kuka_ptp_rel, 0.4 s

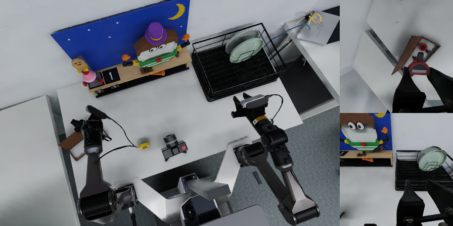R joints 0 29 -32 0 35 0, 217 -291 269, 88 1 -47, 2 -100 2, 35. L joints -3 83 -60 28 57 28, 316 366 165, 28 39 -88, -63 -62 -48, 43. Camera 23 72 1080, 26 -8 -96, -32 -95 0

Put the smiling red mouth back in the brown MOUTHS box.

R: GRIP(34.9)
L: PTP_REL {A1 8.36, A2 -0.75, A3 4.06, A4 -7.25, A5 -2.32, A6 -4.06}
L: GRIP(0.0)
